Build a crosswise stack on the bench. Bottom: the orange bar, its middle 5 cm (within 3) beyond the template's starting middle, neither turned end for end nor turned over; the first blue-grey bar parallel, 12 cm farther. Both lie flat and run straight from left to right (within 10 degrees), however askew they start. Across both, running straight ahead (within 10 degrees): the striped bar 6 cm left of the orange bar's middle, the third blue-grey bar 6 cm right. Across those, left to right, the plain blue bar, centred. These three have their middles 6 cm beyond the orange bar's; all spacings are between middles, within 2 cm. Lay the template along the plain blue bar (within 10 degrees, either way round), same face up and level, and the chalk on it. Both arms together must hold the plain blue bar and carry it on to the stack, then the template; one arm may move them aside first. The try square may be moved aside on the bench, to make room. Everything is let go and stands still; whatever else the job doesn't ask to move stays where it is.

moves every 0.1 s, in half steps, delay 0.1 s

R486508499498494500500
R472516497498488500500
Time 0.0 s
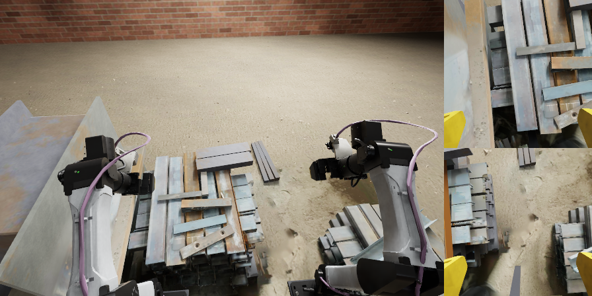C545 R589638356495588548600502508095 L428638345496587549600502505095

R446530494496476499500
R430538492496470499500
R428532491498468498500
R428528491500468498500
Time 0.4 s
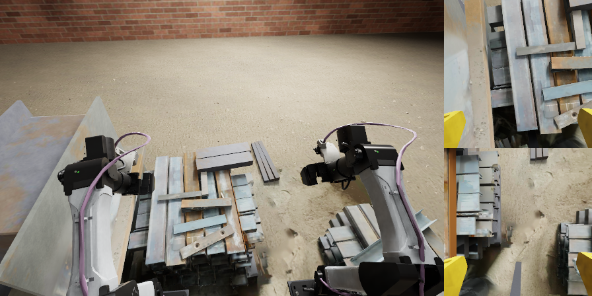C545 R580644355489590543598503519095 L428638345496587549600502505095

R428530493500468498500
R430532494501468496500
R430534494499466496494
R428534495501466496494
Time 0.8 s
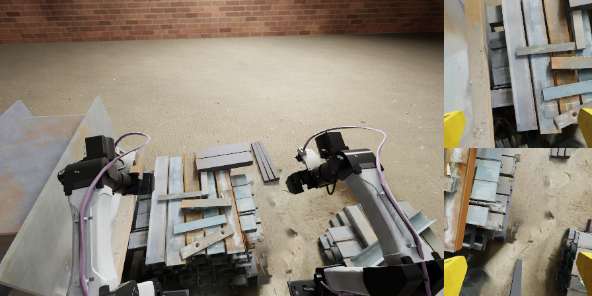C545 R568650354482591538593503536093 L428638345496587549600502505095

R432534496501468496500
R430538496499466496500
R427542497497466495500
R429542499497466495500
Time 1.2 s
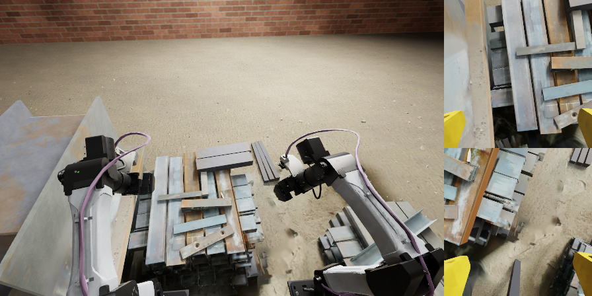C545 R556656352477592533585502552089 L428638345496587549600502505095

R427546497497466493493
R425544497497466493493
R428542495497466495500
R428544495497466493500
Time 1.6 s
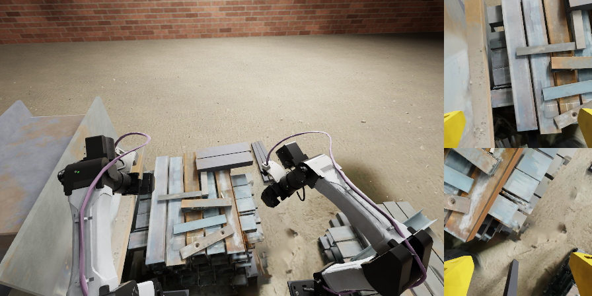C545 R542663351474593525573502569083 L428638345496587549600502505095

R428546493497464493500
R428546493497464493500
R428546493497464493493
R426546493497464493493
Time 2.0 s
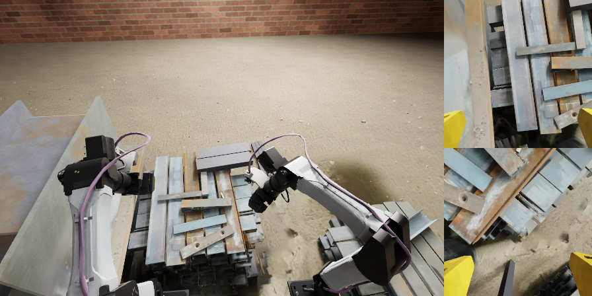C545 R532670351473594519561502579081 L428638345496587549600502505095

R426542493499464496500
R422538494499464496500
R419532498500462498500
R419526498500464498500
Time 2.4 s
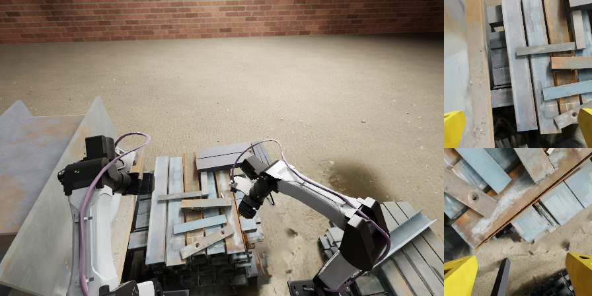C545 R521679349475596511547502588076 L428638345496587549600502505095

R418528495500462498493
R418532491498462498493
R420532492498462498500
R421536490499462496500
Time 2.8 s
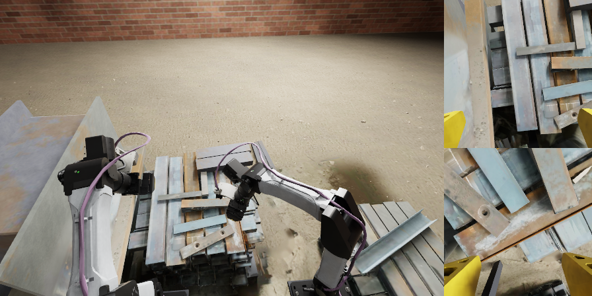C545 R507686349476597506528501596069 L428638345496587549600502505095

R419536487499460496500
R423534488499462496500
R421532486497460495500
R421530486497458493500
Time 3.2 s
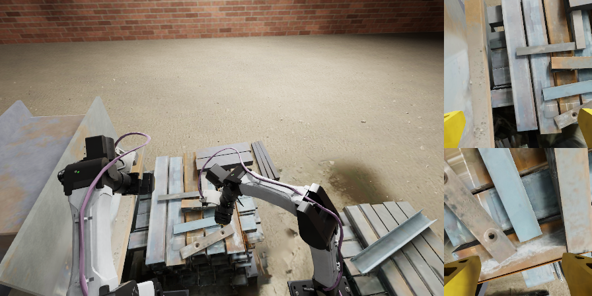C545 R494692348478597503510500599069 L428638345496587549600502505095

R430526483495462493500
R439520477494462491500
R454512473494466489500
R460506475494470489500
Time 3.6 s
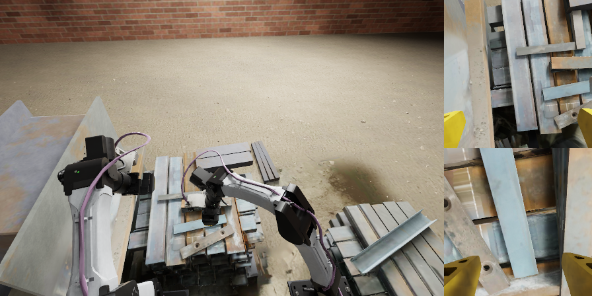C545 R482695349478597501495497600069 L428638345496587549600502505095

R472506473492474488500
R486516475492478486500
R498524475490484486500
R502530476490488488500
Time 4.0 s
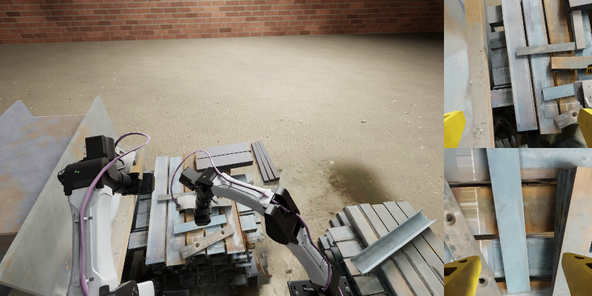C545 R475695348479598499483497598069 L428638345496587549600502505095

R502528478492490488500
R502520480493490493500
R501518482495492493500
R505518485495494495500
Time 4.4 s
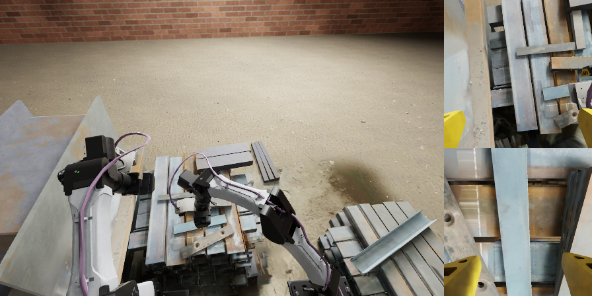C545 R475698347481598498480498598069 L428638345496587549600502505095

R505524485495496495500
R507524485493496493500
R507522483493496493500
R505518485495496493500
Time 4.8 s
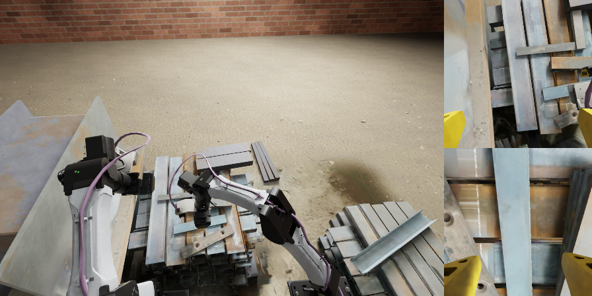C545 R475699347482598498480499598069 L428638345496587549600502505095

R505518485495496495500
R507516485495496495500
R507518485493496493500
R507514485495496493500
R504510489495496495500
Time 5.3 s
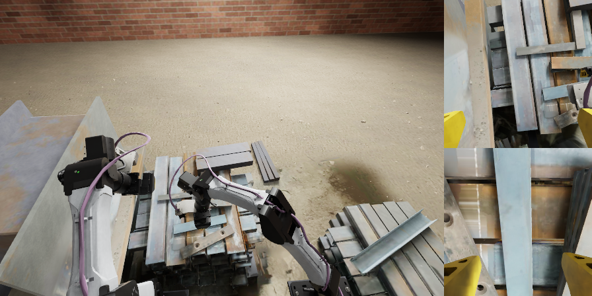C545 R475701346483599497479500598069 L428638345496587549600502505095

R503502492
R503496496
R500494498
R498494500
